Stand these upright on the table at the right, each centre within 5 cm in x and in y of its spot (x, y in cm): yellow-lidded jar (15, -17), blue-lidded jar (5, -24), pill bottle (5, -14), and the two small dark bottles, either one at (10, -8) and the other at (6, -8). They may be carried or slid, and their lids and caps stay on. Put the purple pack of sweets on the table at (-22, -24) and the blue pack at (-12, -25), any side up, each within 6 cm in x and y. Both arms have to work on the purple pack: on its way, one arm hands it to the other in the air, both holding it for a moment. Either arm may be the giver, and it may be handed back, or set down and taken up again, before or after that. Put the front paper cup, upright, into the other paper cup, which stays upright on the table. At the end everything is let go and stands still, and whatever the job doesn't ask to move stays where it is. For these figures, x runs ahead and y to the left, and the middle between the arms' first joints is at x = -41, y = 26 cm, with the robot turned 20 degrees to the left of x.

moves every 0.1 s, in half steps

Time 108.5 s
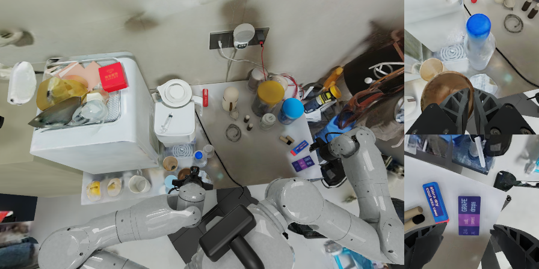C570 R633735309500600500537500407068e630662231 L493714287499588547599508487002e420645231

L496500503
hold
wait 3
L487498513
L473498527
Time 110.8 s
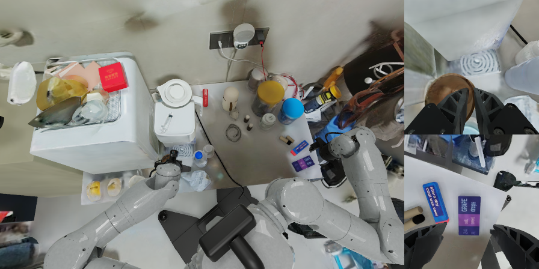C570 R633735309500600500537500407068e630662231 L472732307498588547599508488010e417657223

L501502498500500500512
hold
hold
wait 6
L500486500
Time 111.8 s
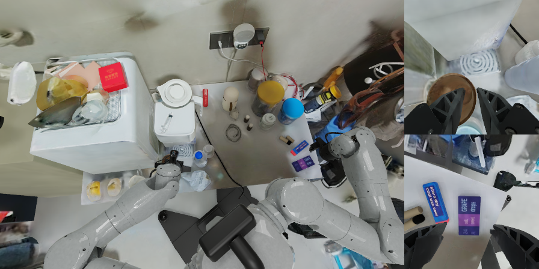C570 R633735309500600500537500407068e630662231 L472732307498588547599508488017e417656223

L500472500
L500446504
L500432504
L512430495
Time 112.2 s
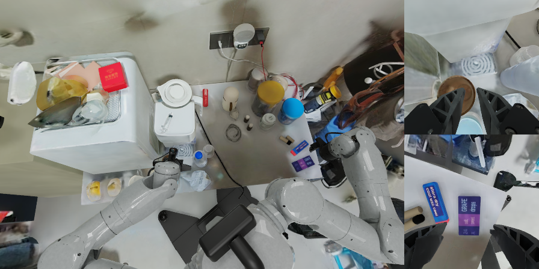C570 R633735309500600500537500407068e630662231 L473722306498589546599508488017e417652223

L522436482
L546452462e501488503
L560464447e504492511
L576474437
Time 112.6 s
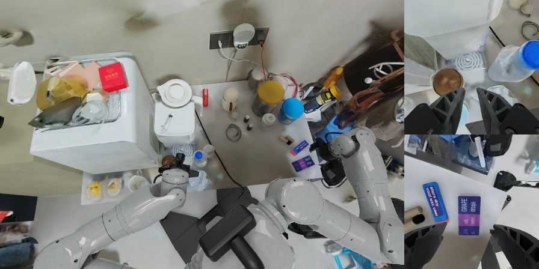C570 R633735309500600500537500407068e630662231 L482714297498588547599508489017e417648224

L573474440
L558478451
L546482462e517454524
L525488481e512460513
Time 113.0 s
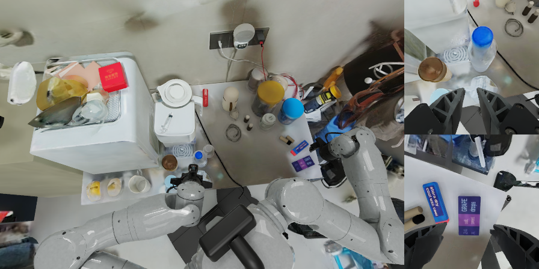C570 R633735309500600500537500407068e630662231 L493710288499588547599508489017e420643230

L504494496
hold
hold
hold
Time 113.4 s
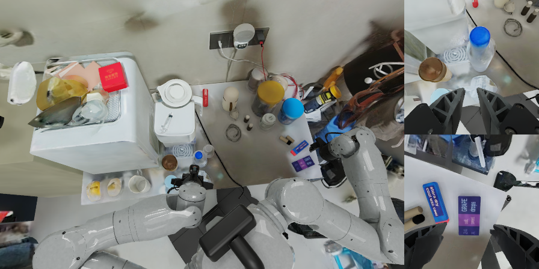C570 R633735309500600500537500407068e630662231 L493710288498588547599508488017e421641230

hold
hold
hold
hold
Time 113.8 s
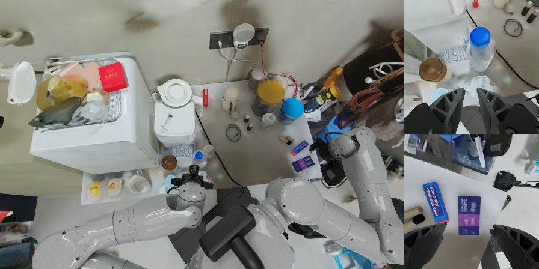C570 R633735309500600500537500407068e630662231 L493710288498588547599508488017e421641230

hold
hold
hold
hold
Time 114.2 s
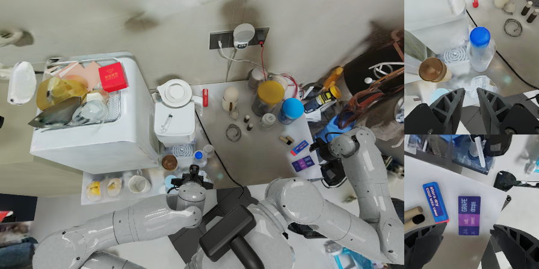C570 R633735309500600500537500407068e630662231 L493710288498588547599508488017e421641230

done
